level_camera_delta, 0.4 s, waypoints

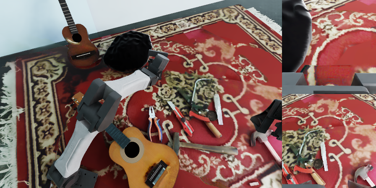R 400 423 111, 17 67 72, 97 2 -25, 74. L 79 642 461, 16 60 79, 98 2 -22, 27. Camera 654, 0 89 45, 100 0 0

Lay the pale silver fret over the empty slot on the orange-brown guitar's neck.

R500500500 L502440505509499494497
